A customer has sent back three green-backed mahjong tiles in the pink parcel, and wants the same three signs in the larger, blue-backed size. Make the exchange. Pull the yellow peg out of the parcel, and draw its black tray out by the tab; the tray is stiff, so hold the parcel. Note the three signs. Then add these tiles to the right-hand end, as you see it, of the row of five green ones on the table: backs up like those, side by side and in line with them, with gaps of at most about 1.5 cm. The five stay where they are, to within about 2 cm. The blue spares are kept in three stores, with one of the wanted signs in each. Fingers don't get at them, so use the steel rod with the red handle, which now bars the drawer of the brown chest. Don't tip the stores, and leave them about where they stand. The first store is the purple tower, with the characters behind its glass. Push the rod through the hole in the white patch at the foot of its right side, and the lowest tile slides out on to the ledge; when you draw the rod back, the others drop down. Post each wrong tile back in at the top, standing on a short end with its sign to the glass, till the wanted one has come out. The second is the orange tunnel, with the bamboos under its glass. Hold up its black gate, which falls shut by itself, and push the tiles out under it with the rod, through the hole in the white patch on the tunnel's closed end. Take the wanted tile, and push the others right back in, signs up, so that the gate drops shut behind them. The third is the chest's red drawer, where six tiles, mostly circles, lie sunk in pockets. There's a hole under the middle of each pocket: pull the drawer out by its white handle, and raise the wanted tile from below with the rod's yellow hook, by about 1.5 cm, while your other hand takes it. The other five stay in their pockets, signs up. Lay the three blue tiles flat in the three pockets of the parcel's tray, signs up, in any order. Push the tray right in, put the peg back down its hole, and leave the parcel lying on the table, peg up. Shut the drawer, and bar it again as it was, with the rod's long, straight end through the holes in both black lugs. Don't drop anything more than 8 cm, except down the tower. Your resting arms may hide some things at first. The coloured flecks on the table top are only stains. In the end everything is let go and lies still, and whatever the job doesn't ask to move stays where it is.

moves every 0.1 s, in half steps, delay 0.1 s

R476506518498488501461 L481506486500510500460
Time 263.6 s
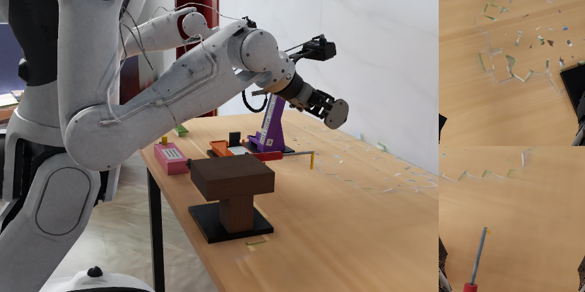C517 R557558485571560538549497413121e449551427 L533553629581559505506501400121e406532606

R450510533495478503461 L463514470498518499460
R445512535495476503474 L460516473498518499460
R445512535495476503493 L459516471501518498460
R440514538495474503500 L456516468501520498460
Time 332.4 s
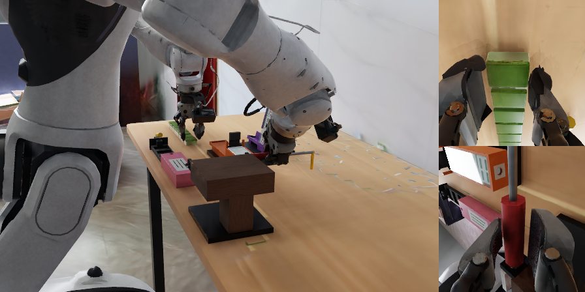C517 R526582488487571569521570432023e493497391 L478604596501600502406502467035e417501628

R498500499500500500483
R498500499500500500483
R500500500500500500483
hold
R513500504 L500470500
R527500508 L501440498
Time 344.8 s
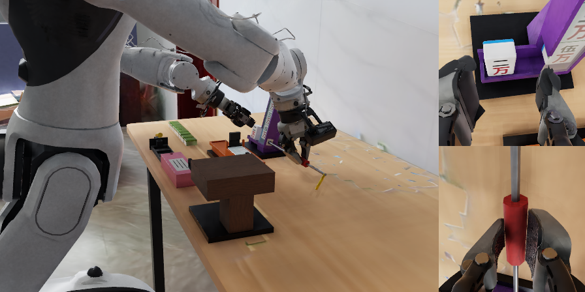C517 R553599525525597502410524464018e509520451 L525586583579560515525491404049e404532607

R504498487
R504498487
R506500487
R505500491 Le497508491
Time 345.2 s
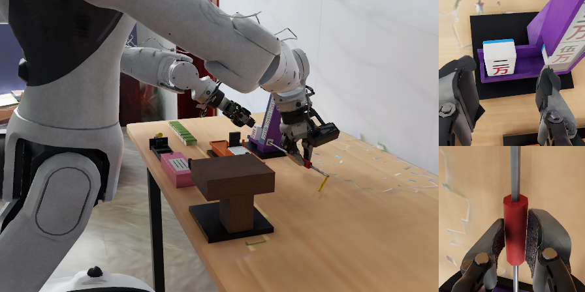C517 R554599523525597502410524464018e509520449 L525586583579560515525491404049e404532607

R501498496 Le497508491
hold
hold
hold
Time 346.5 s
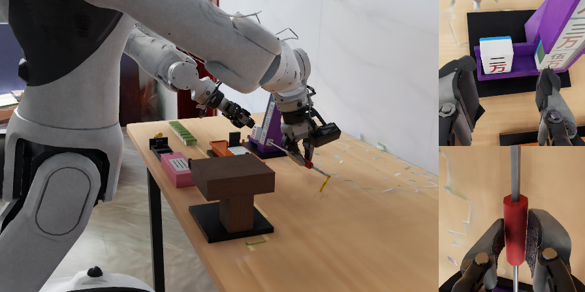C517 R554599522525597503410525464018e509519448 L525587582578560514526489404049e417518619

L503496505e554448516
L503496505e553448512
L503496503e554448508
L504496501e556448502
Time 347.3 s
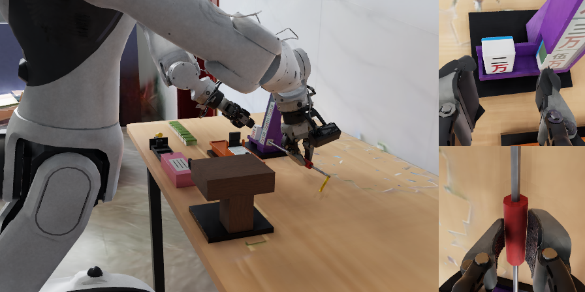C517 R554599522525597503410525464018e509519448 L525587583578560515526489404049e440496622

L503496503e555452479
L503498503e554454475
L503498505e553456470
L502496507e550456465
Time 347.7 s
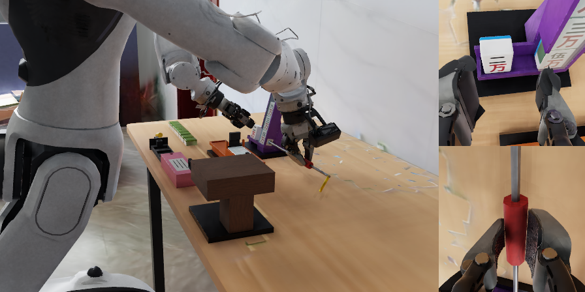C517 R554599522525597503410525464018e509519448 L525587582578560514526489404049e450487617

L502496507e544462467
L503496505
L503498505
L500498506
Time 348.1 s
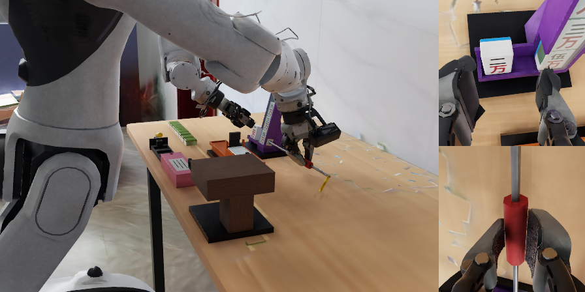C517 R554599522525597503410525464018e509519448 L525586582579560514525490404049e458482612

L501498504
L501500504
L501500504
L501500504
L501500504
L501500504
L499500504
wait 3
L504502507510488503500
L507502512517478507500
L516506501511484505500
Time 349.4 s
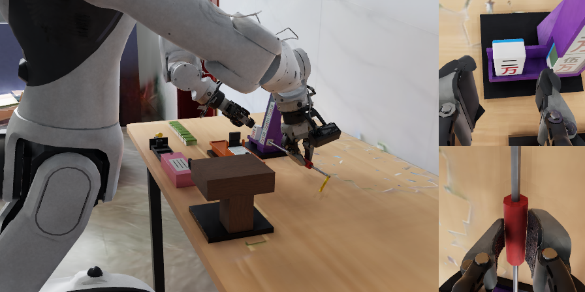C517 R554599522525597503410525464018e509519448 L525587585576561523532496405049e459482611

L520510502506492502500
L513510504504496501500
L510508503
L511508504
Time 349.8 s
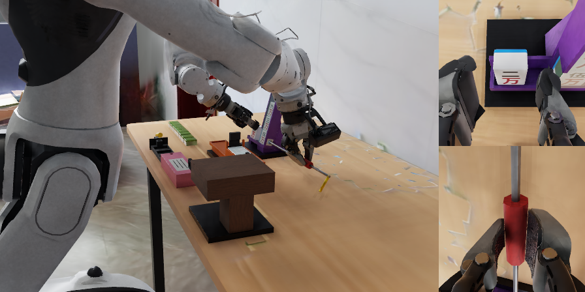C517 R554599522525597503410525464018e509519448 L528588586573561530537501407049e461485608

L513510504
L512510502
L510510501
L508506502
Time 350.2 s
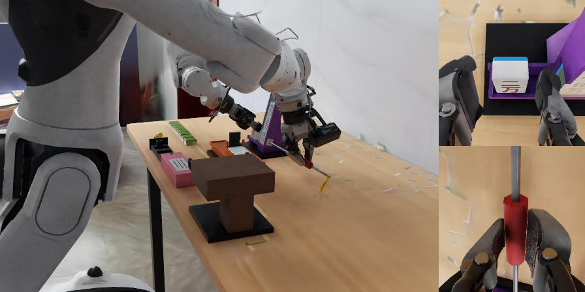C517 R554599522525597503410525464018e509519448 L530590587573561530538501407049e462486607

L504504501
hold
hold
hold
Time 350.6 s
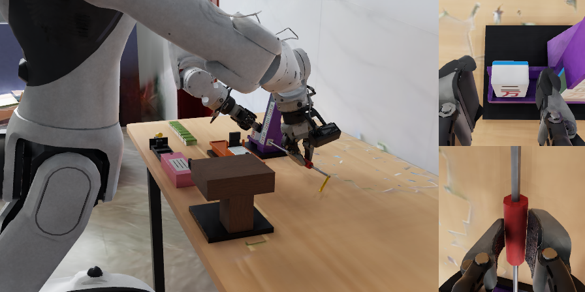C517 R554599522525597503410525464018e509519448 L531591587573561530538501407049e462487607

hold
L501500498500500500460
L500500500500500500460
L500500500500500500463
L500500500500500500469
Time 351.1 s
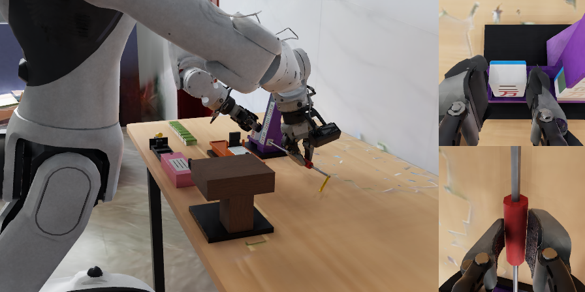C517 R554599522525597503410525464018e509519448 L531591587573561530537501407032e462487607

L500500500500500500469
L500500500500500500469
L504476501
L510450503
L520420504501500504490
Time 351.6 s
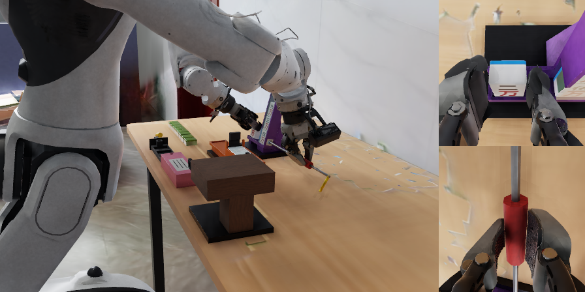C517 R554599522525597503410525464018e509519448 L531590587573561530537501407032e462486607

L526402504501502509490
L533388502503502509490
L533384502503502509490e497384482
L534384500503504509490e494382471
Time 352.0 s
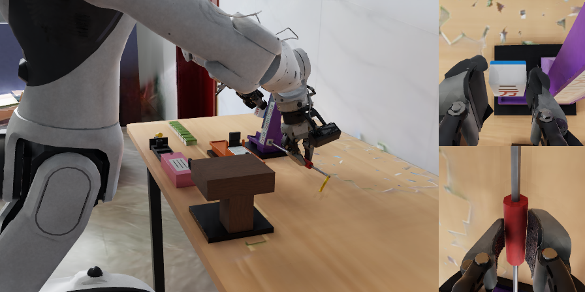C517 R554599522525597503410525464018e509519448 L534573588568566531536506407032e461470609

L532384504506506508490
L532388504506504508490
L533390502505504510490e481404454
L537426480505502506490e502436446
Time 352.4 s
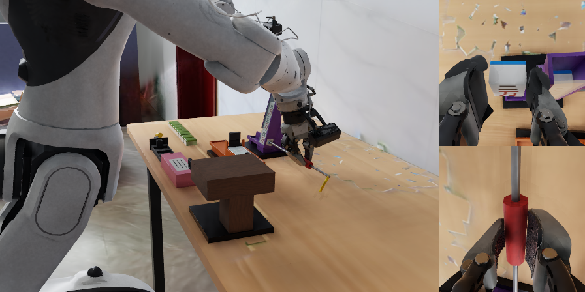C517 R554599522525597503410525464018e509519448 L540550588562573530532511406032e458448603

L537460469
L524490461
L520494470
L514502475e517492464
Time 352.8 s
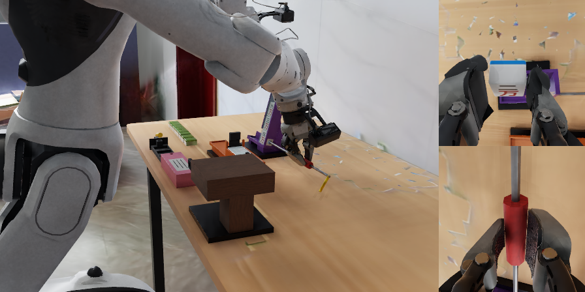C517 R554599522525597503410525464018e509519448 L546543582561573531532513406032e460441595

L510506480e516492461
L510504486
L509502490
L506506487
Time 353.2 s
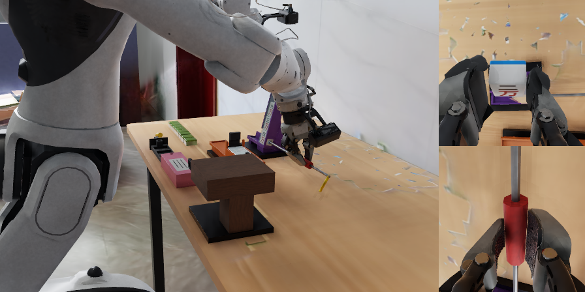C517 R554599522525597503410525464018e509519448 L548544578561573531532513406032e463440589

L507504485
L507504485e510496474
L505504489e509492471
L505498497
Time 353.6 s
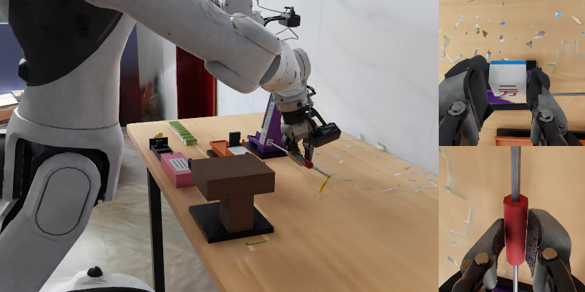C517 R554599522525597503410525464018e509519448 L549546575561573530532513406032e465441587

L503496503
L504496501
L502496501
hold
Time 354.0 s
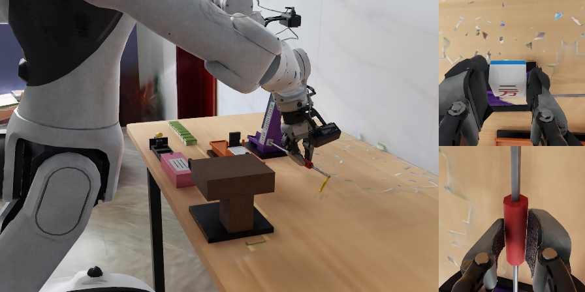C517 R554599522525597503410525464018e509519448 L549546575561573531532513406032e465441585

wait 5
L498506499
L496512499
L494518500
L496514501
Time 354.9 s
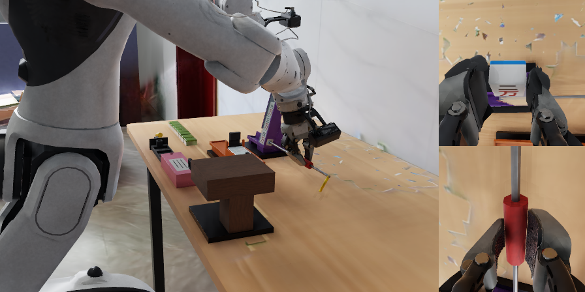C517 R554599522525597503410525464018e509519448 L549546575562572531532513406032e466441585

L501512498
L503510497e507500485
L503510497e505500485
L500508500
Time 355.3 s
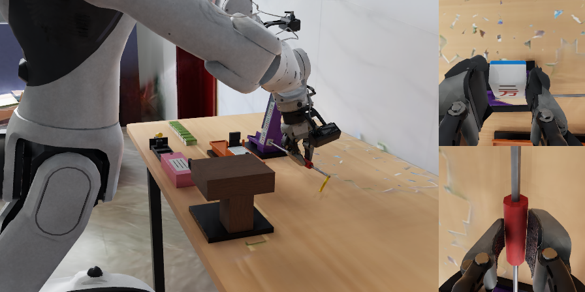C517 R554599522525597503410525464018e509519448 L549549575561573531532513406032e467442584

L496510501
L493514502
L494512500
L496508501
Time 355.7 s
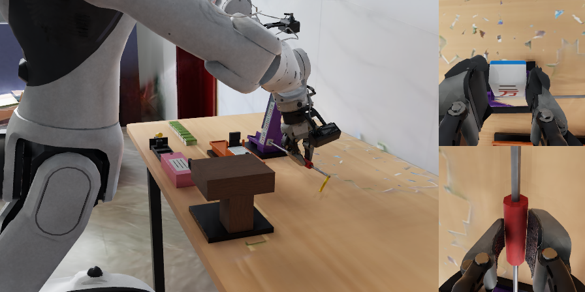C517 R554599522525597503410525464018e509519448 L549550575562572531532513406032e467443583

L498504501
L498504501
L498504501
L498504501
L498504501
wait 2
L498502501499502502519
L499502502499502502519
L500498500500500500516
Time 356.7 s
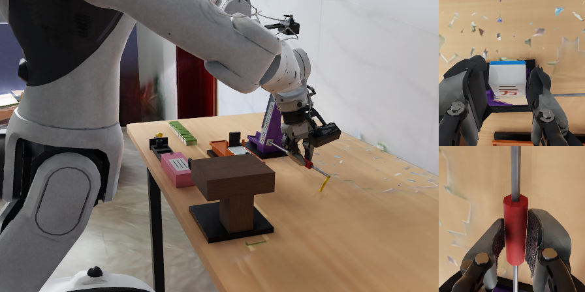C517 R554599522525597503410525464018e509519448 L548551575561573530531513406040e467443583

L503496497
L504496499
L503496497
L503496497
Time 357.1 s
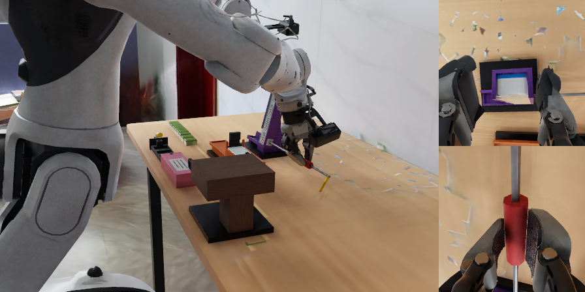C517 R554599522525597503410525464018e509519448 L548551575561573531531513406049e467442583

L483476488
L462456480
L470456480
R498500506 L475498494498500493500
R496500513 L469534505497498489500
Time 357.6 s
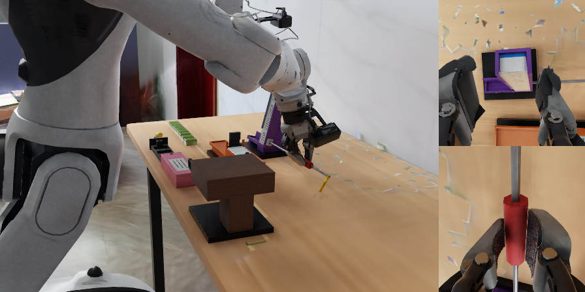C517 R554599522525597503410525464018e509519449 L542546573562572531532513406049e464439585

R491500522 L461564511498498493500e517536512
R489500528 L468570515497498495500e522544509
R489500528 L474560515499498496500
R489502528 L474560515498498493500
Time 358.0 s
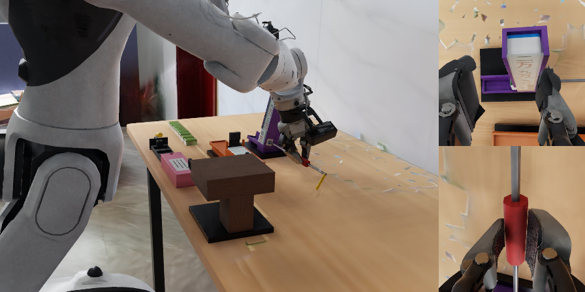C517 R553599526525597503410525464018e509520452 L536557576566569531534509406049e467446588

R489502530 L474564515496498493500
R489500528 L474562515497498495500
R489498528 L479558514498498493500
R489498528 L478562516499498491500
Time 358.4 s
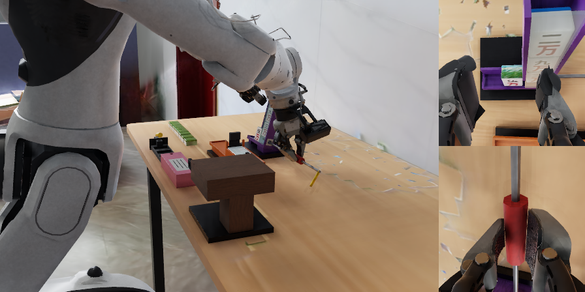C517 R551599532525597503410524464018e508520457 L532569579569566530536505407049e470456591

R491498529e502490521 L476560518498498493500
R493498523e503488518 L476560516498498493500
R496496520 L480562517499498491500
R496496520 L478560516498498493500
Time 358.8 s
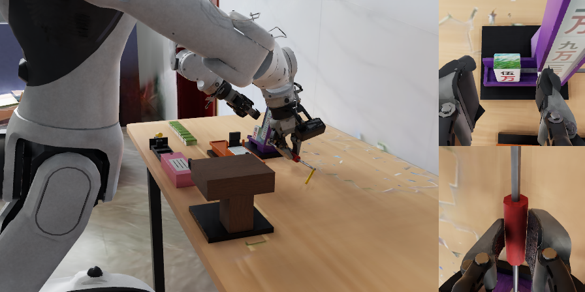C517 R549599536525597502410524464018e508519461 L527581582573562530537502407049e472468593

R498498512 L488532511
R501498504 L499508504
R510496480 L506496500
R519496460 L505496497
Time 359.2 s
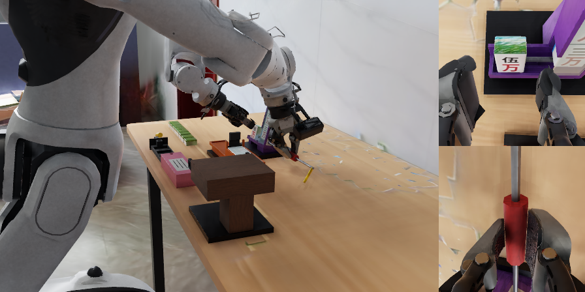C517 R548599537525597503410524464018e508519462 L524587584573561530538501407049e472475594

R516498469 L505496497
R512498474 L504496499
R513498472 L504496499
R516498467 L502498499
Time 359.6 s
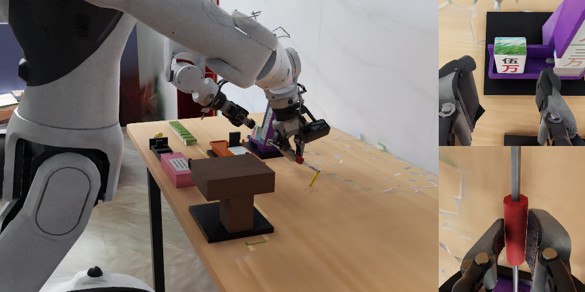C517 R551599530525597502410524464018e509519456 L524587584573561531538501407049e472475594

R509498484 L502498499
R508498488 L504496499
R506496487 L505496497
R509496486 L503498497
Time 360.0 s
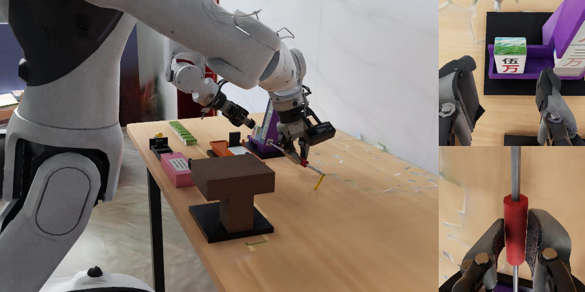C517 R553599526525597502410524464018e510518452 L525587584574561530538501407049e472475594

R508498488 L502498499
R507498490e509488486 L502496499
R508496488e509488486 L502496499
R508496488 L503498497
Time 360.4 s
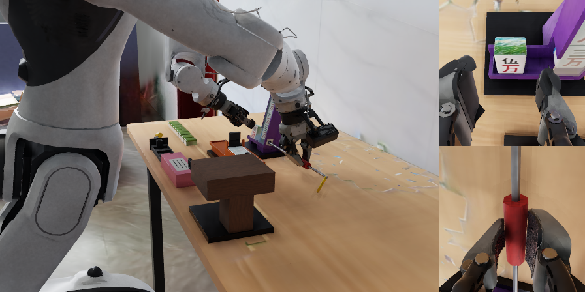C517 R554600523525597503410524464018e510518450 L524587584573561530538501407049e472475594

R506496494 L505498497
R502496499 L504496499
L503496497
L503498497
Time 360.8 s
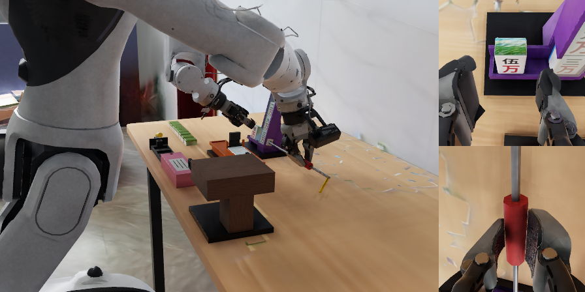C517 R554599522525597503410524464018e511517448 L525587584574560531538501407049e472475594

L503498497
L503498497
L503498497
L503498497
L502498499
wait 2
L511506504
L519512508
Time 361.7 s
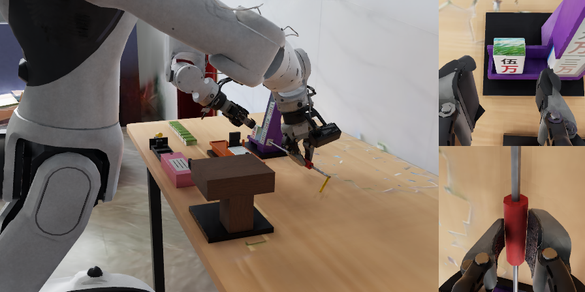C517 R555599522525597503410525464018e511517448 L525587584574560530538500407049e472475594

L519514508
L509510505
L507508504
L507510504
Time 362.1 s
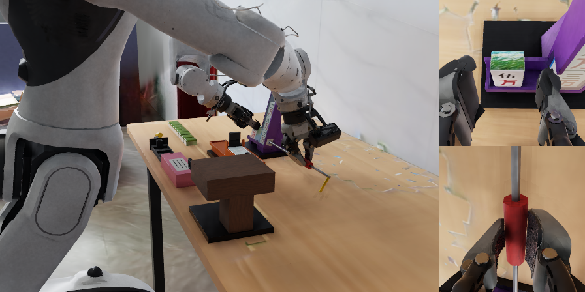C517 R555599522525597503410525464018e511517448 L528588585574560530538500407049e472477593

L508510507501500502500
L508510507
L511510505
L505508504
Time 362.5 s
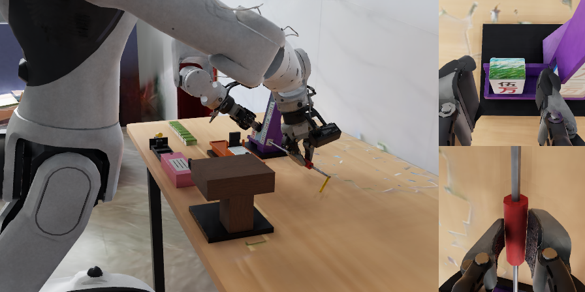C517 R555599522525597503410525464018e511517448 L531590586574560531538501407049e472478592

L501506502
L498504501
hold
hold
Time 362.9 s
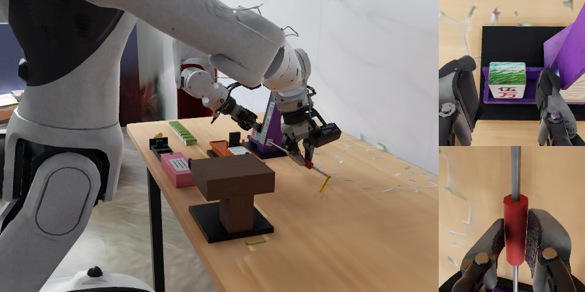C517 R555599522525597503410525464018e511517448 L531591586573560531538501407049e473478592

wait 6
L500500500500500500460
L500500500500500500460
L500500500500500500463
L500500500500500500469
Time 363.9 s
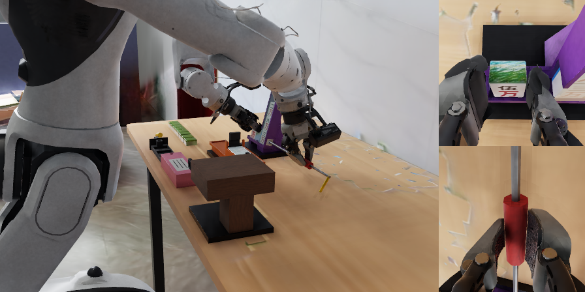C517 R555599522525597503410525464018e511517448 L531591586573561531538501407032e473478592

L500500500500500500469
L500500500500500500469
L504476501
L510452503
L519420506501500504490
